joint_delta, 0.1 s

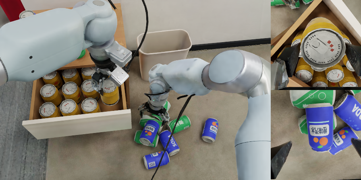R joints 33 76 -121 66 -154 -24 40, 495 -146 184, -15 11 -98, -56 -83 0, 94. L joints 120 79 -80 -76 -40 1 71, 519 17 492, 1 0 -100, -68 73 0, 66. Camera 86 1 1193, 50 -9 -86, -17 -98 0

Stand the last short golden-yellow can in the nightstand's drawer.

R500500500500500500500499 L527504510485511513467459
